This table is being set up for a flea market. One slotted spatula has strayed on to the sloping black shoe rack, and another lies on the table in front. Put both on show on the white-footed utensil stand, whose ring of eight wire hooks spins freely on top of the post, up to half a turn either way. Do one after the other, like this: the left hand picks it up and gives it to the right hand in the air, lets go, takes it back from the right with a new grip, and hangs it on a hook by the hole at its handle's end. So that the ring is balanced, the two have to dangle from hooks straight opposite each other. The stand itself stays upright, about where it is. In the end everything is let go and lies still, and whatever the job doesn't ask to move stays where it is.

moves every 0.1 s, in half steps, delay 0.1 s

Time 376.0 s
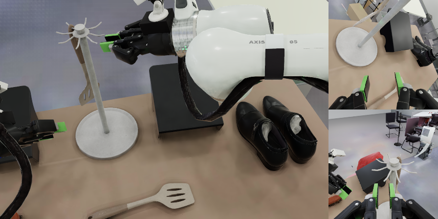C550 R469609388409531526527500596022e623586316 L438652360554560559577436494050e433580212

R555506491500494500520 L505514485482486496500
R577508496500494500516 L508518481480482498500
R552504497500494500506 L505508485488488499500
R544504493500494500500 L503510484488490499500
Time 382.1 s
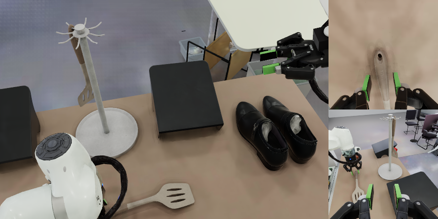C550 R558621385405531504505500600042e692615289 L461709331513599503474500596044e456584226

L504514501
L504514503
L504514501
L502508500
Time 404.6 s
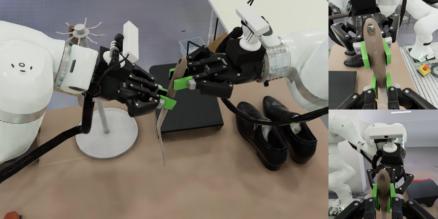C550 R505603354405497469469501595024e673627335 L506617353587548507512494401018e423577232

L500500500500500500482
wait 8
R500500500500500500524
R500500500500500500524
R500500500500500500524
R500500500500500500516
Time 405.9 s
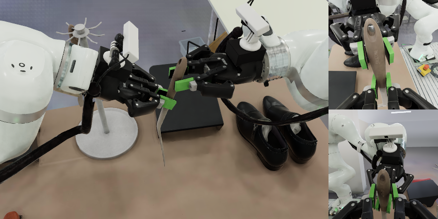C550 R505603354405497469469501595037e673627335 L506617353587548507512494401018e423577232

R500500500500500500506
hold
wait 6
R509500504
R521500506
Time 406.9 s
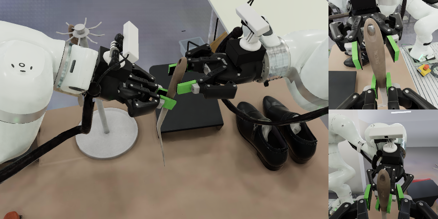C550 R505603354405497469469501595048e674627334 L506617353587548507512494401018e423577232

R546506516500500498500
R565512522501502496500 L500500502500498500490
R548510514
R542516513501504494500 L497502504500492502490
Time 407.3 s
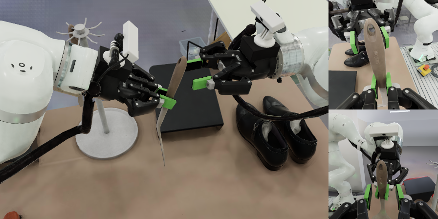C550 R514605358405498470470501595048e679628329 L506617354587548508512494401018e423577231

R539522520500506492500 L495504505497486504490
R551528531500508490500 L493504505499486504490
R560532527502508490500 L491506504499482504490
R553534528502510488500 L487508512497476505490
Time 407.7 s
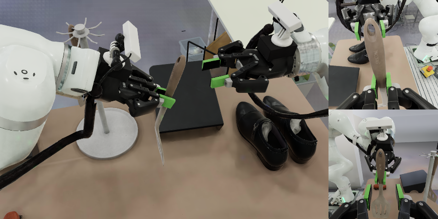C550 R524609363403503475475502597048e686627321 L505618355585550515521493402018e422577228

R549534529502510488500 L488508508496474507490
R553536530502510488500 L488506508496476507490
R555536530501510488500 L485508511497474505490
R553538530501510488500 L487508512497474505490
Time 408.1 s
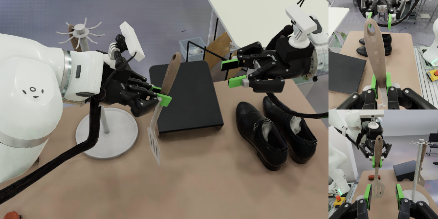C550 R535615369402510482482502598048e691626310 L502619357579554528538492408018e423577223

R553536530502510488500 L488508510497474505490
R553536531502510488500 L487506512496474507490
R553536530500510490500 L485508511496476507490
R553536530501510488500 L488508510496474507490
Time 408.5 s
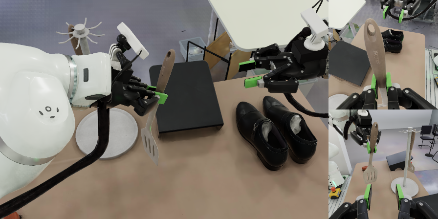C550 R546622375402517490490501599048e694624301 L500620360571558540555491417018e424578219

R553536530502510488500 L485508511496474507490
R553536530501510488500 L486508509496474507490
R555536532500510490500 L485508511496472507490
R555536532502510488500 L483510513496470507490
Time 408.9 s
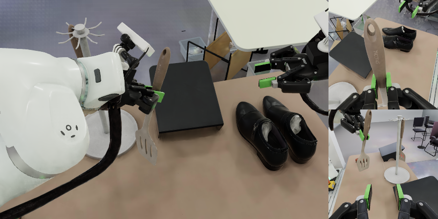C550 R557628382403524498498501600048e695622292 L497621362560562551570492429018e427578216

R542528525502508490500 L488508510497476505490
R529520516500506492500 L483508511496472507490
R521518515499504494500 L478508516496466509490
R514512511 L481510514496460511490
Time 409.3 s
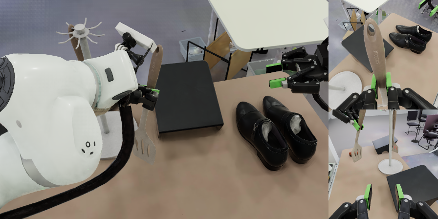C550 R565633386405530503503500600048e696621287 L494623364546566560583493444018e432579214

R505506503 L481510514494460509490
L478510518494460511490
L480510518494462511490
L478508518498462510490
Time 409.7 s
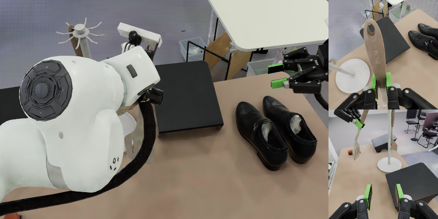C550 R567634387405530503504500600048e695620287 L491625367523571567595497469018e443582212

L478508516502462509490
L481510514509462508490
L481508514513464507490
L480508516515464505490
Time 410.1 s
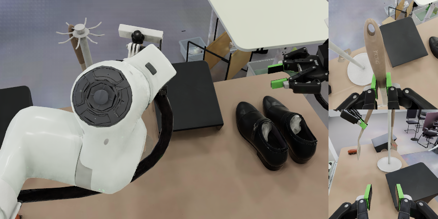C550 R567634387405531504504500600048e695620287 L487626371501569572600503496018e456587211

L478510518515464505490
L480508518515462507490
L482506519515462507490
L480506516515462507490
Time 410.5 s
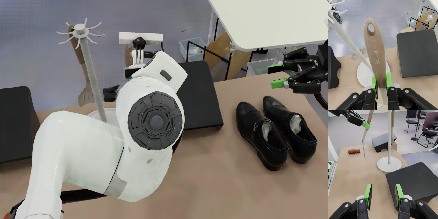C550 R567634387405531504504500600048e695620287 L483628374479561577597505522018e471597209

L480508516515464505490
L478508516515464505490
L481508514513464505490
L480506516513464507490
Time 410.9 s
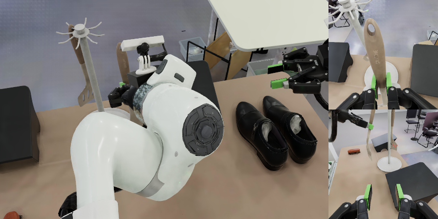C550 R567634387405531504504500600048e695620287 L479629376457551575588505547018e486610212

L482506517515464507490
L480506518513466505490
L480508518511470504490
L477506520507480504490
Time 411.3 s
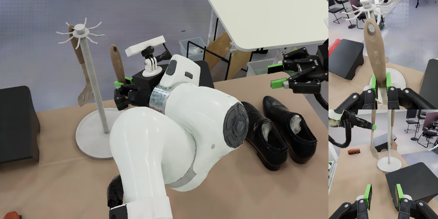C550 R567634387405531504504500600048e695620287 L475631379438542566574502567018e496623219

L477504520504490503490
L483506515502494500490
L485502511
L487504512
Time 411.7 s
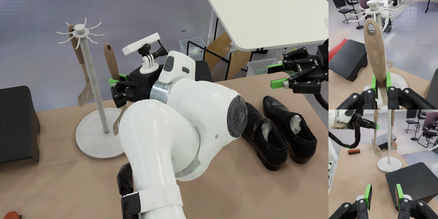C550 R567634387405531504504500600048e695620287 L472632383433539563569501573018e499627225

L485504513
L487506514
L490506510
L490504508
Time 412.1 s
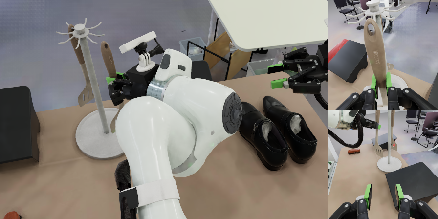C550 R567634387405531504504500600048e695620287 L470632385432539563568501573018e499627226

L490504508
L492504509
L495504505
L497502504
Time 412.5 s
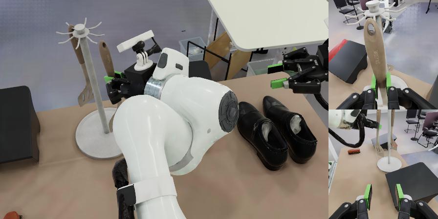C550 R567634387405531504504500600048e695620287 L469632386432539563568501573018e499627227

hold
L498502502
L498502502
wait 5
L497502504
L494504507
L489506512
L487506514
L487506514
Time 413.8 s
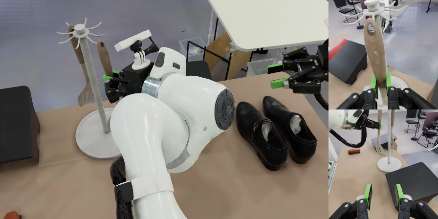C550 R567634387405531504504500600048e695620287 L467633387432539562568501573018e499626229

L487506514502500500490
L487506514
L487506514504500503490
L487506512505500505490
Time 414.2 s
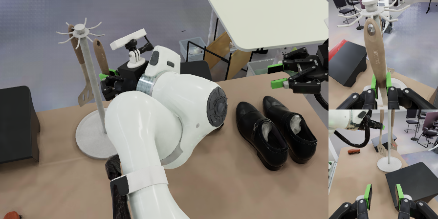C550 R567634387405531504504500600048e695620287 L464635390432539563568501573018e499627231

L488504510505500505490
L493502505505500505490
L493500505505500505490
L491502506505500505490
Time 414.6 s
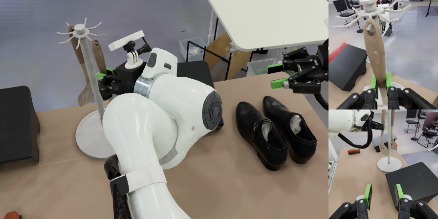C550 R567634387405531504504500600048e695620287 L462635392432535564568501573018e500629233

L489502506505498505490
L490500508505500505490
L492500507505500505490
L495502503
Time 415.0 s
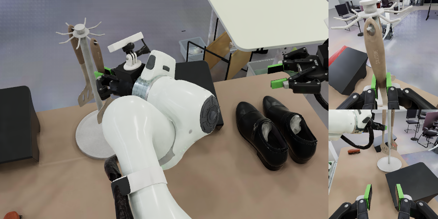C550 R567634387405531504504500600048e695620287 L461636394430531565568501573018e501631234

hold
hold
hold
L500500498502500500524
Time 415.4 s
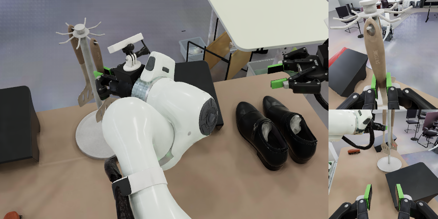C550 R567634387405531504504500600048e695620287 L460636394430530565568501573018e501633234

L500500498502500500524
L500498498500500500524
L498498500500500500516
L498498500500500500507
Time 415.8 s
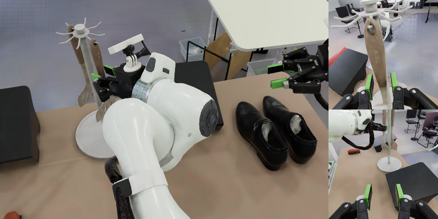C550 R567634387405531504504500600048e695620287 L460636394430530565568500573038e501633234

hold
hold
hold
hold
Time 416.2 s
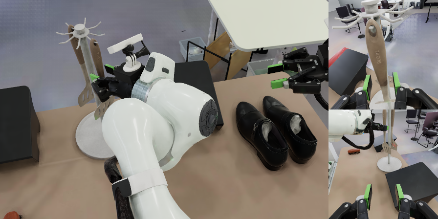C550 R567634387405531504504500600048e695620287 L460636394430530565568500573042e501633234

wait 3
L508500493
L515500489
L530500472
L539500459
L547500453
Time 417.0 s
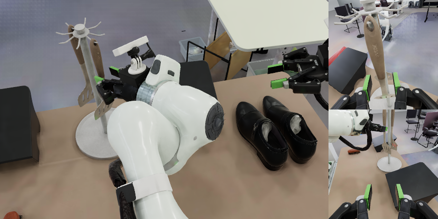C550 R567634387405531504504500600048e695620287 L464636391431530566569500572042e501633231

L542500458
L529498469
L521498476
L521498480
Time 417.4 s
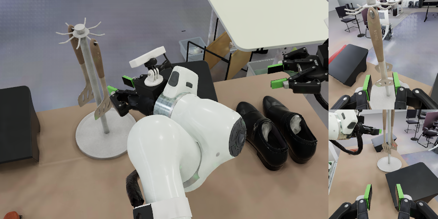C550 R567634387405531504504500600048e695620287 L473636383431530566569500573042e502635223

L518498481
L515498485
L511498488
L508498491
